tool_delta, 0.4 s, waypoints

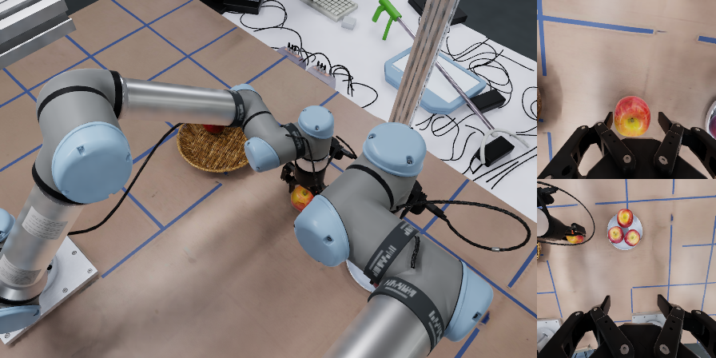R 151 762 340, -2 100 -5, 68 -2 -74, 88. L 99 1047 650, 0 100 0, 80 0 -60, 88. Camera 1087, 0 83 56, 100 0 0

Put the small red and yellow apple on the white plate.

R530454521500501487500 L508468395500500500500
